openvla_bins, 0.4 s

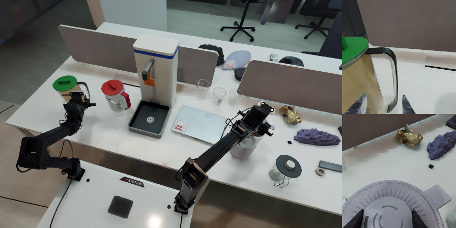R 419 32 890, 63 -12 76, 65 61 -44, 50. L -531 -106 1112, -17 -73 67, 98 -4 21, 36. Camera 1056, 1 -60 -80

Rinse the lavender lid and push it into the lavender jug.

130 134 139 128 128 128 19 128 128 128 128 128 128 105
